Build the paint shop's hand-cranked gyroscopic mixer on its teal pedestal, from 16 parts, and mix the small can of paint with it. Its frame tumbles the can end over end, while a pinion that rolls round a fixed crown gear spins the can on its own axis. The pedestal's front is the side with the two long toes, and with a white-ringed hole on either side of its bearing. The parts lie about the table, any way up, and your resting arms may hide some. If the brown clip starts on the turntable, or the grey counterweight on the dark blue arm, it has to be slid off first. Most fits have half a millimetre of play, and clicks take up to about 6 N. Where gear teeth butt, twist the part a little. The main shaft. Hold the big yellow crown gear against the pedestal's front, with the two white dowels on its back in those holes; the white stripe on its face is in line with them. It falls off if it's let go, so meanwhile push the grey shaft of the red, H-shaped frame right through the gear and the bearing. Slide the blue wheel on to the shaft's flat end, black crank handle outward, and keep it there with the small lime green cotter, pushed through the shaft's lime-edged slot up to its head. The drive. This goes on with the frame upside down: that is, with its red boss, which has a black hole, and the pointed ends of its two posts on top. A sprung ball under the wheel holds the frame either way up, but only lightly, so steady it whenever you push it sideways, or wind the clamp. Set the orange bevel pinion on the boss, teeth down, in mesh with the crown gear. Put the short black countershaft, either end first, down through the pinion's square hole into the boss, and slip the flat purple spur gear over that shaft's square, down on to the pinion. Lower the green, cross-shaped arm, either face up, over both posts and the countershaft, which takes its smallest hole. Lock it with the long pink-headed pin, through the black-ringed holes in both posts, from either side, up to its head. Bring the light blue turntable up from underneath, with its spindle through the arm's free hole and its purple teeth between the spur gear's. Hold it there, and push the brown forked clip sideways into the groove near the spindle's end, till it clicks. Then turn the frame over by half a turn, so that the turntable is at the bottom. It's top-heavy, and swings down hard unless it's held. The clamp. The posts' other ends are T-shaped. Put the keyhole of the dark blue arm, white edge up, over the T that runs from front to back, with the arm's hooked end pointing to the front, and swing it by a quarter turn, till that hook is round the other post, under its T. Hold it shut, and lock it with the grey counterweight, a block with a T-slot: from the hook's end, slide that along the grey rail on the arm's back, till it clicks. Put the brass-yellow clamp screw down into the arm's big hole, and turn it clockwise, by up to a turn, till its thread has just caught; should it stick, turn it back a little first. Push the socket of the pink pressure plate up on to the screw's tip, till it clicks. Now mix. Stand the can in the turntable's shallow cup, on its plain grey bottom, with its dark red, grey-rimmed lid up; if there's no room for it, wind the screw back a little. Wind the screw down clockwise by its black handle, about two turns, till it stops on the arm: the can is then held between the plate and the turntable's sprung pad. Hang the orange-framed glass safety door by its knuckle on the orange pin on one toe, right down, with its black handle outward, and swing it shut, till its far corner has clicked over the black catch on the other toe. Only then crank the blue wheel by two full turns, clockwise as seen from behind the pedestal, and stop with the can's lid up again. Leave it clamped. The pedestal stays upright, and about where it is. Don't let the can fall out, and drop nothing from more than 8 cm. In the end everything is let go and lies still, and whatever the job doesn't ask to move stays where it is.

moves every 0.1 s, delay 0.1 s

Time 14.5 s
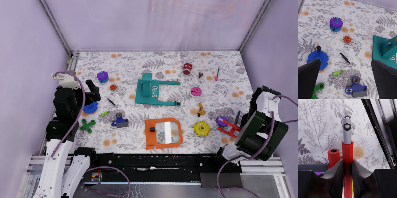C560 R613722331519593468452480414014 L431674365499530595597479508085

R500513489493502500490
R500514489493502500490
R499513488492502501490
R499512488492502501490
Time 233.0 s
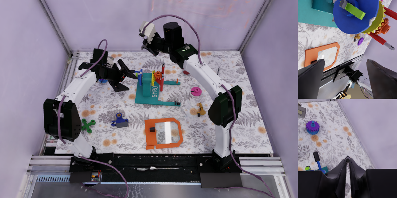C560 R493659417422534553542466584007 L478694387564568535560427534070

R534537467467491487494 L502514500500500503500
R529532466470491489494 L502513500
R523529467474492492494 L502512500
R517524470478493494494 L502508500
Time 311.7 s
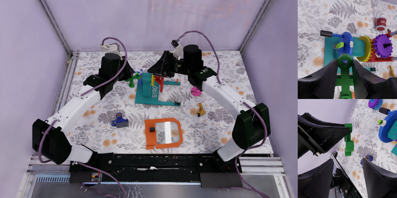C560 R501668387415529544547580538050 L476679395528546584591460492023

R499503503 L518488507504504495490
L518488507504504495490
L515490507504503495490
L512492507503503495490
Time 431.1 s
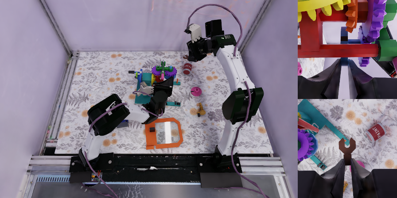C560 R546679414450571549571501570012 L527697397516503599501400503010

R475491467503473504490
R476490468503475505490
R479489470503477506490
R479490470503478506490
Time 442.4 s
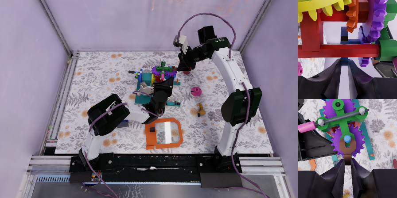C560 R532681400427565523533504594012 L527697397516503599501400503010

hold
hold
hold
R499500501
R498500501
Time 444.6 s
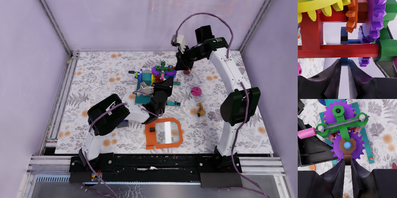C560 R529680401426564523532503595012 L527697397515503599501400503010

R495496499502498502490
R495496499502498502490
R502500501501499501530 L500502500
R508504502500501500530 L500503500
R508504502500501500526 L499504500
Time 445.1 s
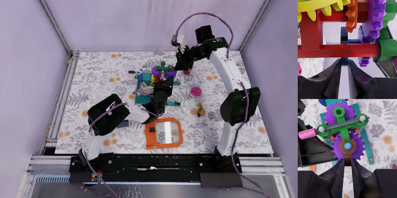C560 R527678401422559521529503596039 L527697397516503599501400503010

R516511502498505494500 L499505500
R519515502497506492500 L499506500
R521517502497507491500 L500507500
R522517502496507490500 L500508500
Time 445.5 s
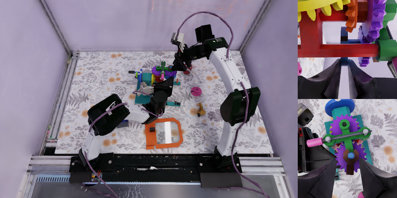C560 R525677401420556520526503596041 L527697397516503599501400503010

R522518502496508490500 L500508500
R522512501496507490500 L499508500500499500514
R521506500496507490500 L500508500499499501514
R524494499498506491500 L499509500499499501513
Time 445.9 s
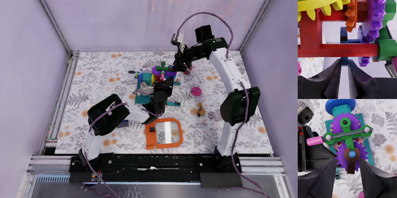C560 R526678400421557519527504596041 L527696397516502599500400502016

R525482501500506492500 L499513501498499503500
R527475501501506493500 L499514501498499503500
R528475499500505493500 L499514501498499503500
R524487498498505493500 L497514496498499503500
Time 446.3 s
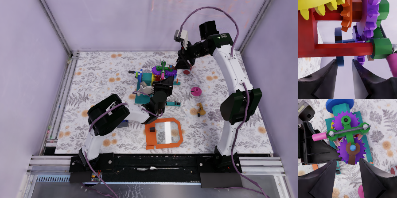C560 R530670400422558522529502596041 L527696397516501599498400501023

R519499497496504493500 L495512491498500503500
R514507497495504494500 L491510484498500503500
R512508499497504494500 L491507480498501503500
R511504502499504495500 L492501479
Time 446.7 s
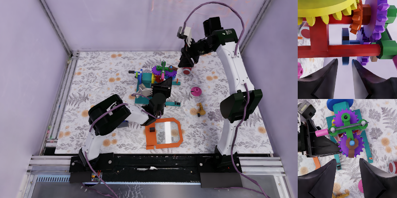C560 R532669399423560520529505596041 L525700395515502599500400502023

R511502502500504495500 L494495482
R510502502500504495500 L494492485
R508501503501503496500 L495493487
R505500502501502497500 L495494487
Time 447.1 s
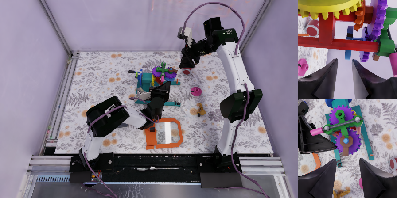C560 R534670399425563522531505595041 L523700391515502599501400502023

R503499502 L495494487
L495494487
L496494487
L498494490
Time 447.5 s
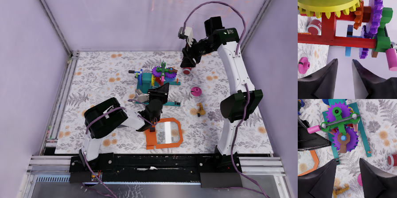C560 R535669400426564523533503594041 L521700388515502599501400502023

R499502500 L499494492
R499502500 L500495495
R499502500 L500496495
R499502500 L500496495
R499502500 L500496495
L500497496
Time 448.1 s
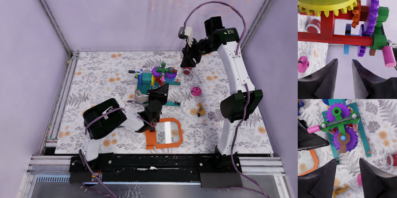C560 R535669400426564523533503595041 L521699387515502599500400502023

L501500497
L501505499
L501508499498500503500
L501506500
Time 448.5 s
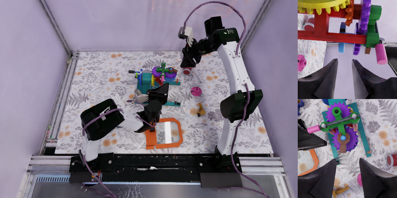C560 R535669400426564523533503595041 L521698387515502599500400502023

L500504500
hold
hold
hold
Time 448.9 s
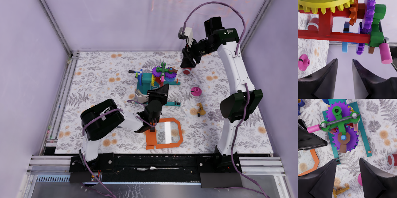C560 R535670399427564523533504594041 L521699386516503599502400503023

hold
R503489497502502502500 L508498498500503501500
R508479493503505503500 L516496495500507503500
R512466487504508505529 L528490490500513505500
R515450480507510507529 L539482486501518507500
R513444477509509507521 L540475487502518506500
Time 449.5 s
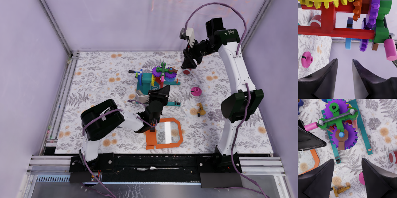C560 R538669399427563526537505593068 L525700384522506597506400505023

R513438471510510509500 L543457485504521505500
R514439469510511510500 L544445482506524505500
R511453473507510509500 L540440481507524504500
R508461479506508507500 L535440479508523503500
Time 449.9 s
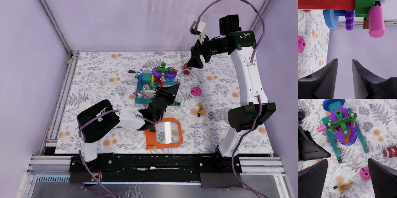C560 R544654392427556539546499589069 L535688381539504592509400501023

R503470485504505506500 L530447479508522504500
R501481491502503504500 L523464484506517504500
R501487494501503503500 L521464483507516504500
R500487494502502502500 L518459481508516503500
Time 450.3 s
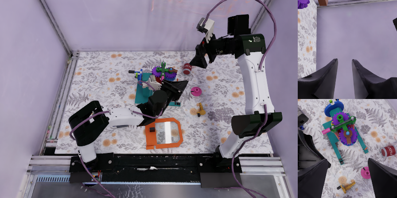C560 R544649389426552542549499587069 L542678376554502584511401495023

R500487494502501502500 L518449479509517502500
R500488494503501502500 L514450482509514500500
R500488494503501502500 L512446480510514499500
R500488495503501502500 L510449478510515500500
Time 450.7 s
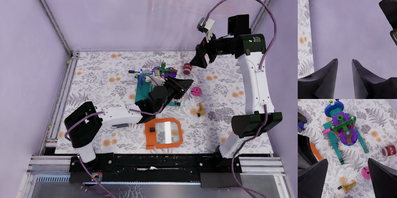C560 R544649389426552543550500587069 L545668371564499577512401489023

R500489495 L510447476511517501500
R500494498 L508454480510514500500
L501449484511512499500
R500501502 L495447488511510499500
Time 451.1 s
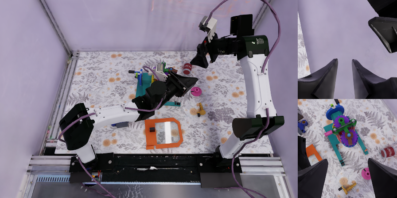C560 R544646387425550544550498586069 L547658366573495569511402482023

R500502502 L492444490512510500500
R500502501 L484440501510507499521
R500502501 L476442513508503499521
R500502501 L473450521506500500515
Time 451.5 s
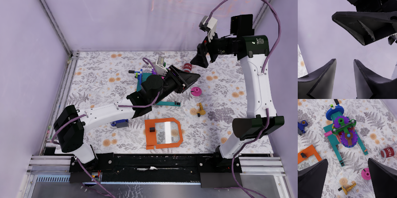C560 R544646388425550545550498586069 L545647364577492563510403476036

R500502501 L472463527502498503500
R500502501 L472473530498498505500
R500502501 L471479531496498506500
R500502501 L472491533493497507500
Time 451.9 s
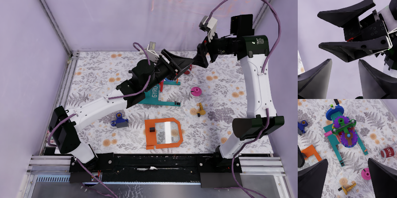C560 R544646388425550545550498586069 L537638373575494566513404476044

L474502533490497508500
L476511533488497508500
L476517535486497508500
L476523537484497508500
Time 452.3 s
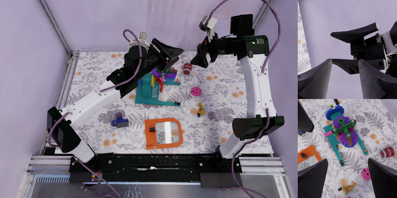C560 R544646388425550545550498586069 L528637383571505570521403486044

L478528537483497509500
L476530535482497508500
L474529532481496507500
L473527529482496506500
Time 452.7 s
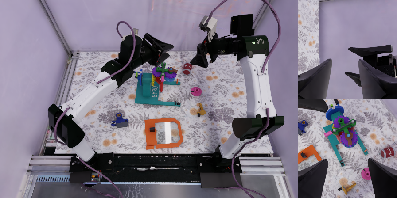C560 R544646388425550545550498586069 L518645394565524572530405505044

L472527527482496505500
L472529526482496504500
L474529525482496503500
L474531524481496503500
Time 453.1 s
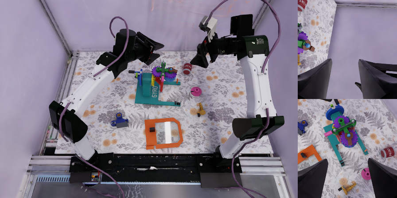C560 R544646388425550545550498586069 L509652402559540571534409523044

L475532523481496503500
L477531521482496502500
L475534520482495502500
L474535519481495501500
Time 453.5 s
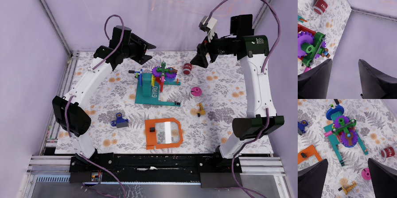C560 R544646388425550544550498586069 L501662408553554566536416541044

L475532518482495501500
L473532517482494500500
L472533516481494500500
L475529512482495499500
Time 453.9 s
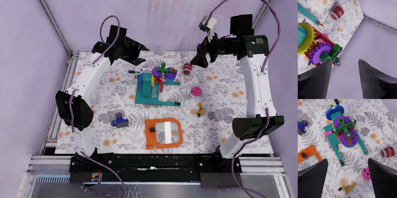C560 R544646388425550544550498586069 L494670412548565559534424555044

L473530512481494499500
L470532510480493498500
L474527508482494498500
L471529506480493498500
